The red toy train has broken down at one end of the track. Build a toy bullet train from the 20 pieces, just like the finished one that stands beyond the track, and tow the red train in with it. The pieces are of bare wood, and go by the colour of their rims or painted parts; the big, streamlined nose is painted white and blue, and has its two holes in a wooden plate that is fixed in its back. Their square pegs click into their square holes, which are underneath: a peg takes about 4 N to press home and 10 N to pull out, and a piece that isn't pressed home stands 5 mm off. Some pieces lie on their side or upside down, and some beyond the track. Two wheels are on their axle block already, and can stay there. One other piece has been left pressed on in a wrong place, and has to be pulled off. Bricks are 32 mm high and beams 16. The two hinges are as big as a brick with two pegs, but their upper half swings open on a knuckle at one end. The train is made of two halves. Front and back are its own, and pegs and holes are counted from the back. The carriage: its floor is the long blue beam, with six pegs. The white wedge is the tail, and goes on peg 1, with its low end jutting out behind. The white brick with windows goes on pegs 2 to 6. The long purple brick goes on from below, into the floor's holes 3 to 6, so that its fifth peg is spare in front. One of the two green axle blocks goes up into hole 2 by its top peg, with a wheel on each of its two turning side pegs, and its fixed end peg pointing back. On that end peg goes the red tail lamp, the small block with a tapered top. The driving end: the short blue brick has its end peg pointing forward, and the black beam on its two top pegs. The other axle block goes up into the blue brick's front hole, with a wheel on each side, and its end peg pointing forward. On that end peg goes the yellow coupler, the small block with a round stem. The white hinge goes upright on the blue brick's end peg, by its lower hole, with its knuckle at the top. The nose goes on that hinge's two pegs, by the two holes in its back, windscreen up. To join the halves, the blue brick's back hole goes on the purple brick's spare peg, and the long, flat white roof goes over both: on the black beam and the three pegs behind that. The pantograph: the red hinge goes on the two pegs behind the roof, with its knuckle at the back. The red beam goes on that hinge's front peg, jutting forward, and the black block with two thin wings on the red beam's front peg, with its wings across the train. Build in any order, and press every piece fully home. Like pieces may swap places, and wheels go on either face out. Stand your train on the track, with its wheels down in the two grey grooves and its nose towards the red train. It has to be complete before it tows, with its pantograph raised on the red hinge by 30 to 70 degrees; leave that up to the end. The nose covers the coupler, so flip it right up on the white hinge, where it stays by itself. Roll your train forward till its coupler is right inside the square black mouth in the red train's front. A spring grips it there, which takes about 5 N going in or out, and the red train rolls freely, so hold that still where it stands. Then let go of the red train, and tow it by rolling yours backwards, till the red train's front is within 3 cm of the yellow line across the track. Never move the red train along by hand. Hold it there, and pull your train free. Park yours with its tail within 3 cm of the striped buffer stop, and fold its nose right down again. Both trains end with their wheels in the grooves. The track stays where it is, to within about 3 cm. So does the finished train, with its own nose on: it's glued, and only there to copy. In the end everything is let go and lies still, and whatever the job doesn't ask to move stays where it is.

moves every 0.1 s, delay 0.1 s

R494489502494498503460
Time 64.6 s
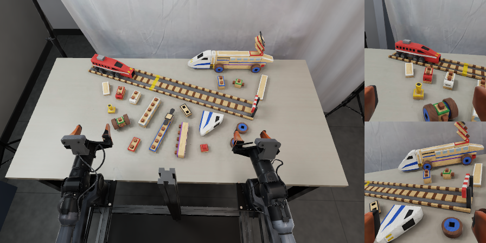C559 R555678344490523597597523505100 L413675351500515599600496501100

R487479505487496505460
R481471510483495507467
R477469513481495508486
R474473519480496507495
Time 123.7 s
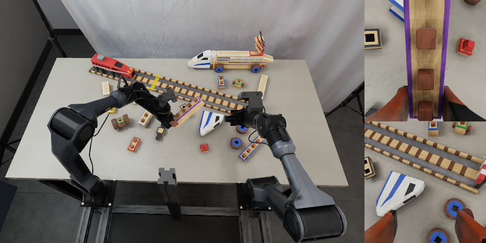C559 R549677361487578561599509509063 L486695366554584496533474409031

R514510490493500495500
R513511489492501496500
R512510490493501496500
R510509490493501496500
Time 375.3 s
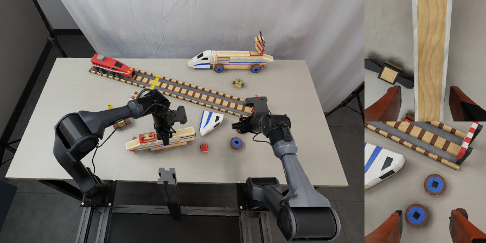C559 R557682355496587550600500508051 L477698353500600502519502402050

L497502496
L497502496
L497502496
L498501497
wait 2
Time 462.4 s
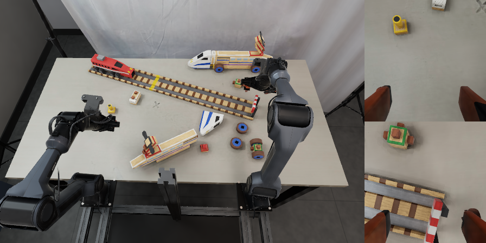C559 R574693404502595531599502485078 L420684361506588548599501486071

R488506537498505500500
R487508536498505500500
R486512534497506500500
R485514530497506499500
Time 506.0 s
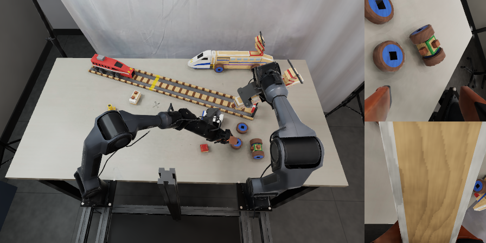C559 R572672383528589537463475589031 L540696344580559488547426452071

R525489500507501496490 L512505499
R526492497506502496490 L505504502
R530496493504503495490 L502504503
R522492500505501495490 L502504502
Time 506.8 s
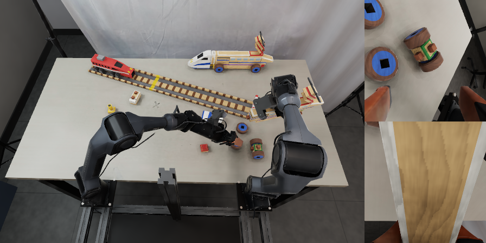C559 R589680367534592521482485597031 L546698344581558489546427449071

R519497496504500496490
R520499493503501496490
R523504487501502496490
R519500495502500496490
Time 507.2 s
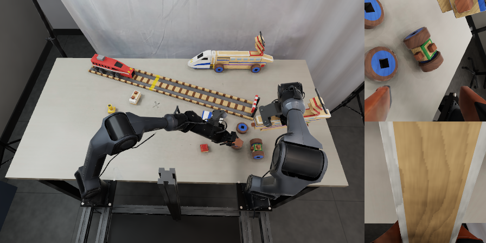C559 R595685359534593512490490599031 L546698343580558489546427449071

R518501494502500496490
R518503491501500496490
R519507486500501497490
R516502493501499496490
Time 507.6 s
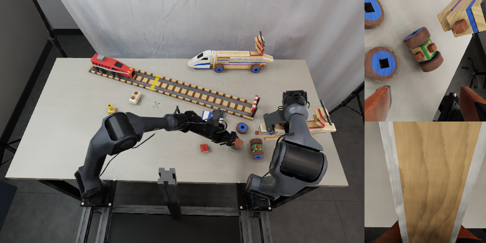C559 R598691350533594503499497600031 L546698343580558489546427449071

R514502498502498496490
R512501501503498496490
R512502501503498496490
R512502502503498497490
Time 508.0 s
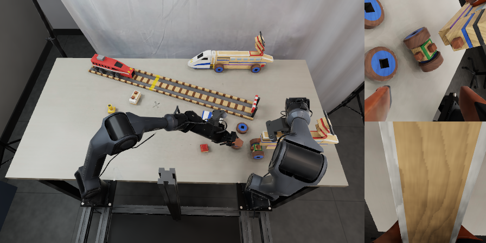C559 R600695343532595496503503600031 L546698343580558489546427449071

R511499506504497496490
R510499511505496496490
R509499514506495496490
R509500515506495496490
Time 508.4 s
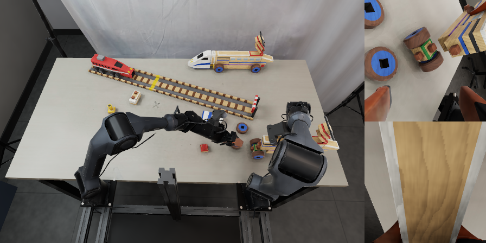C559 R601698340531595494506505600031 L546698343580558489546427449071

R508501516505495496490
R508502516505495495490
R508501515505495495490
R508498516505494496490
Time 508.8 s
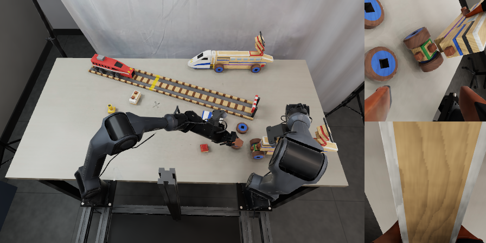C559 R601701339531595494507504600031 L546698343580558489546427449071

R507495517505494496490
R507494517505494496490
R507493517505494496490
R507493517505494496490
R507493517505494496490
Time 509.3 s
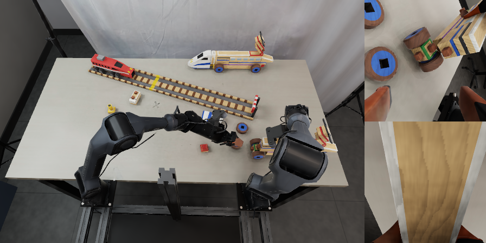C559 R601702339532595494507504600031 L546698343580558489546427449071

R506494515505495497490
R504494511504496498490
R503496507502497499490
R501497503
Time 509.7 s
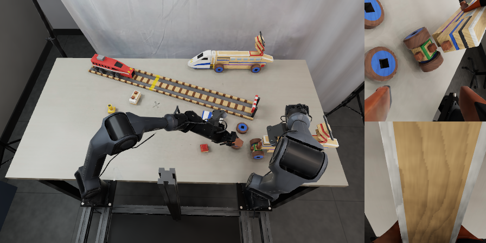C559 R603701342534594498503501600031 L546698343580558489546427449071

R500498501
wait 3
R498502500
R495504501
R495504501
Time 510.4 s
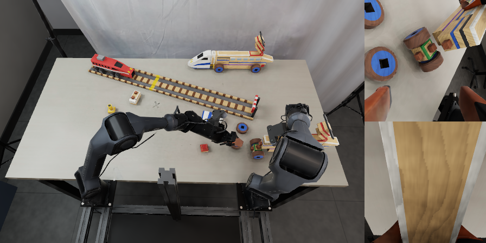C559 R603700343534594499501500600031 L546698343580558489546427449071

R495505500
R495506498
R496505497
R497505496
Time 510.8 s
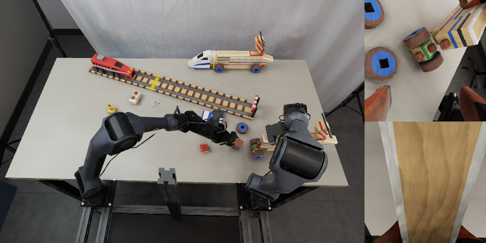C559 R602700344535594500501499600031 L546698343580558489546427449071

R498504496
R498504497
R498504497
R499503497
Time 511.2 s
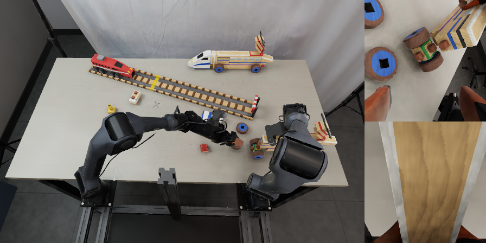C559 R602701344535594500501500600031 L546698343580558489546427449071

R499503498
hold
hold
hold
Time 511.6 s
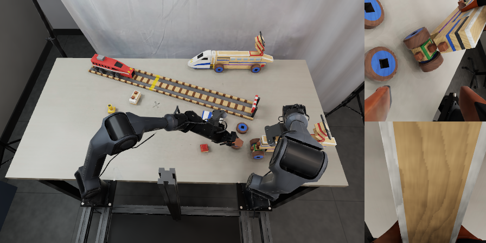C559 R601701343534594499502500600031 L546698343580558489546427449071

hold
R498501499
R496501499500501500490
R495501499
R495500499
R496500499
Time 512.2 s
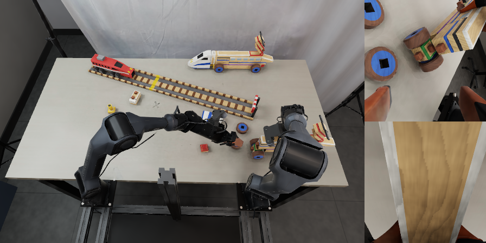C559 R600702343534594499502500600031 L546698343580558489546427449071

R496500499
R496499499
R497499499
R497499498
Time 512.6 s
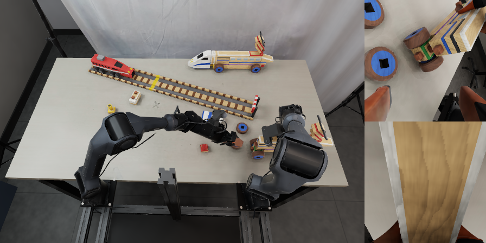C559 R599703343534594499502500600031 L546698343580558489546427449071

R497499498
R498499498
R499498499
R500498498
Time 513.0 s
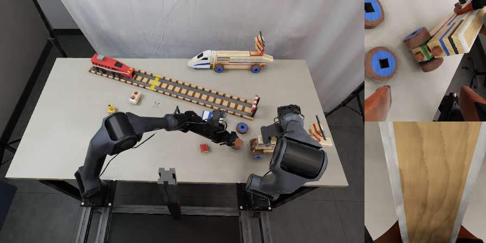C559 R598703343534594499502500600031 L546698343580558489546427449071

R500498498
R500497498
R500498499
hold
hold
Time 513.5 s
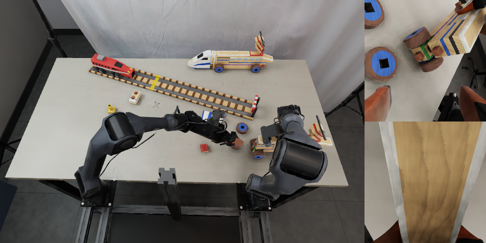C559 R598703343535594500502499600031 L546698343580558489546427449071

hold
R499500499
R499500499499501500490
R498501499
R498501499
R499502499
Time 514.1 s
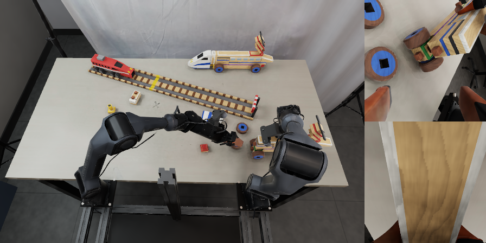C559 R598702343535594500503499600031 L546698343580558489546427449071

R499502499
R500504499499500501490
R500505499
R500506498499500502490
R499506498
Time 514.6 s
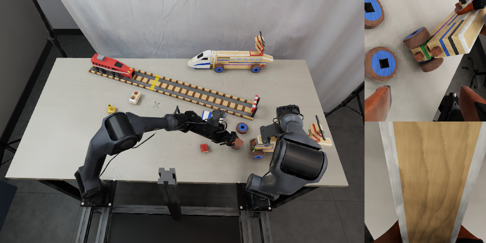C559 R597703343535594499503500600031 L546698343580558489546427449071

R500506500499500503490
R500506502499500503490
R500506503500500503490
R500505503500500503490
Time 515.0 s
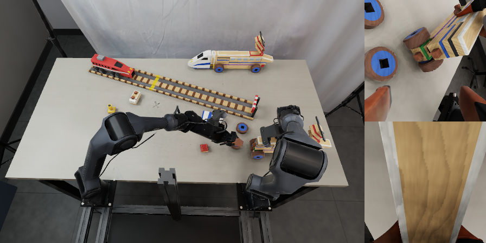C559 R597703343534594498503501600031 L546698343580558489546427449071

R500507502500500504490
R501509501500500504490
R501508502500500503490
R500507502
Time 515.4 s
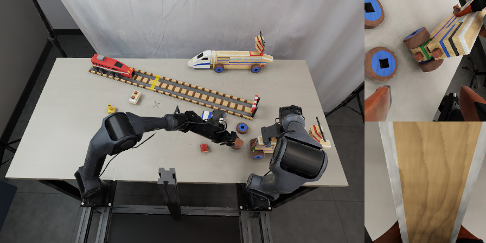C559 R598704343532595499503500600031 L546698343580558489546427449071

R499507502
R499506501
R499506501
R499505501
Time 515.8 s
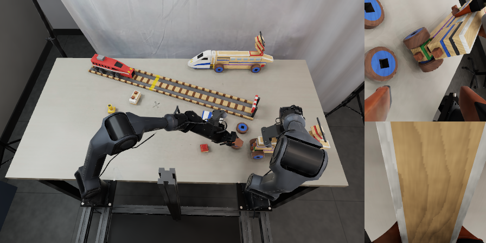C559 R598705343531595499503501600031 L546698343580558489546427449071

R499503501
hold
hold
hold
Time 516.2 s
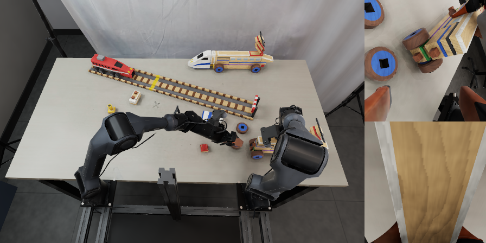C559 R598706343530595498503501600031 L546698343580558489546427449071

hold
R500501500500500501490
R500503500
R501506501501500502490
R501509501500499504490
R500511500500499503490
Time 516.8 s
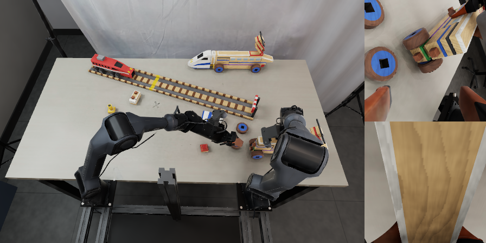C559 R598707343528596499503500600031 L546698343580558489546427449071

R498512499
R498514498
R497515497
R497515497
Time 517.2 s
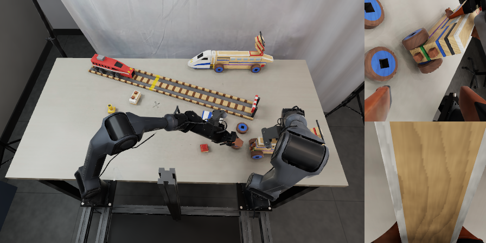C559 R598708343527596499503500600031 L546698343580558489546427449071

R498514497
R498509498
R499505499
R499502499
R500499500
hold
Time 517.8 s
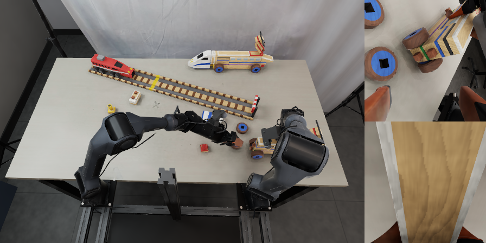C559 R598708343527596500503500600031 L546698343580558489546427449071

hold
hold
hold
hold
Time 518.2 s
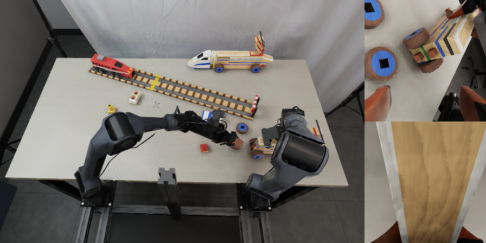C559 R598708343527596499502500600031 L546698343580558489546427449071

hold
hold
hold
hold
L498496494505506501480
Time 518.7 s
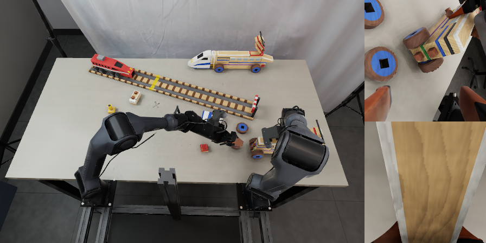C559 R598708343526596499503500600031 L546698343580558489546427449071

L496492488509513502480
L493491483512518504490
L491489480514520505500
L488491482514520507500
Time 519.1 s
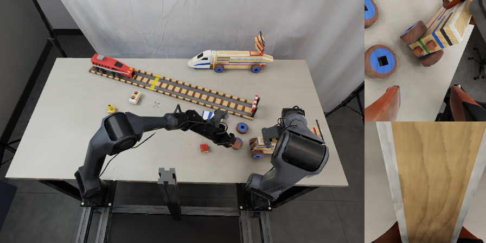C559 R598708343526596499503500600031 L545697341577562485542433438052

L486494484515520508500
L483499488515519510500
L480502491515518511500
L478505495514516513500
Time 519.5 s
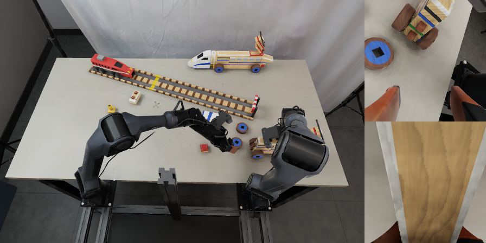C559 R598708343526596499503500600031 L541697337568571480532448421052

L476507499515515514500
L473509503515514515500
L472510506515513515500
L470511509515512516500
